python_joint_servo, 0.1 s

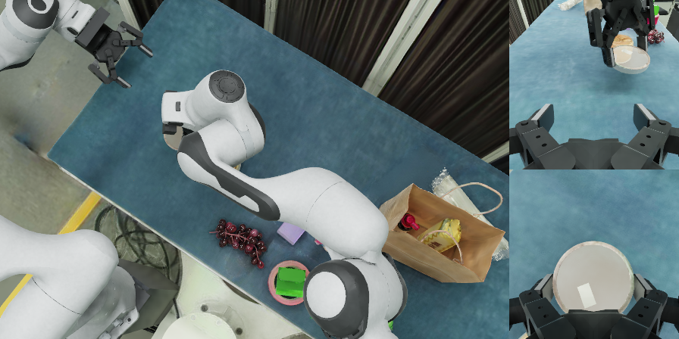R joints 3 66 60 -91 -43 131 -102, 409 328 71, -22 29 -93, 80 60 -1, 81. L joints -92 -57 129 -99 -6 101 83, 466 499 106, 6 -86 -50, -100 -7 -1, 85. Camera 202 -32 1377, 18 13 -98, 59 -81 0
right.servo_j([0.047, 1.154, 1.046, -1.595, -0.755, 2.288, -1.785])
right.gripper.move(0.081)
left.servo_j([-1.606, -0.998, 2.256, -1.721, -0.097, 1.764, 1.441])
left.gripper.move(0.085)

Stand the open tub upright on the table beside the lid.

right.servo_j([0.088, 1.215, 1.014, -1.535, -0.764, 2.305, -1.809])
right.gripper.move(0.066)
left.servo_j([-1.647, -1.008, 2.266, -1.587, -0.077, 1.662, 1.415])
